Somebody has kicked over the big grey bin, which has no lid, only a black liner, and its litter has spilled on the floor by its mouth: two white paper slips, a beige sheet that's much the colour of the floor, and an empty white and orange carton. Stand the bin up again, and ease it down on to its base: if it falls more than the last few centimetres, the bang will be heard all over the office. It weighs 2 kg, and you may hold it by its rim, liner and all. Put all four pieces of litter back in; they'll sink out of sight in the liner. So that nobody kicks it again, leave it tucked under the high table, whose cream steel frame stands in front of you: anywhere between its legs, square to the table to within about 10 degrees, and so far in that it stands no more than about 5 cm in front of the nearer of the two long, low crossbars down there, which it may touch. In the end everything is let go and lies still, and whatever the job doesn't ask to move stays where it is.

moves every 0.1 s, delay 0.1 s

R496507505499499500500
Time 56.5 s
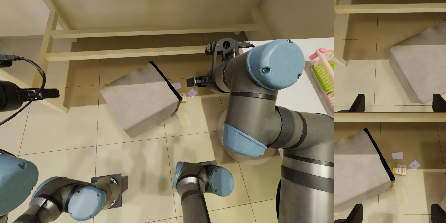C569 R540611320495588548599498514088 L403611302493587549599501514087

R492513511497498500500
R485528522495496501500
R480537529493494502500
R474547537491493502494
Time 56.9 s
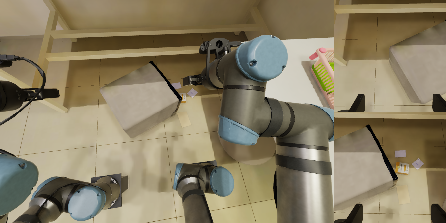C569 R537618325493590544599500517088 L403611302493587549599501514087

R471550539490492502494
R470553541490492502493
R471552542490491502500
R472552543490491503500
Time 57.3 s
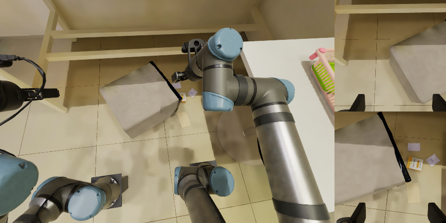C569 R526636339487594531596505527081 L403611302493587549599501514087

R473552543489491504500
R475552543489491506500
R477552544489491507500
R479553545490491509495
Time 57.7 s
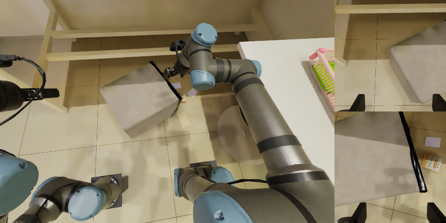C569 R516656355478596516592515536080 L403611302493587549599501514087

R481553547489491510495
R484553548489491512495
R486553548488490513500
R488553548488490515500
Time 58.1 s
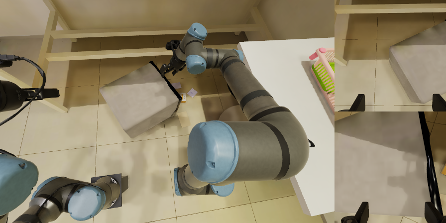C569 R509675372465594499584532543075 L403611302493587549599501514087

R489553548488490516500
R491550545488491515500
R492546542489492514500
R494534531492494510500
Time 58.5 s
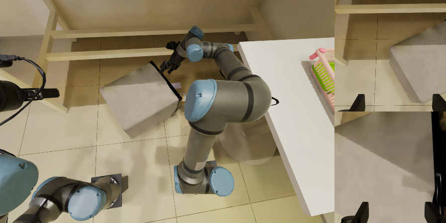C569 R505694388449584479570554546075 L403611302493587549599501514087

R495525523495496508500
R498512511497498504500
R499506505
hold
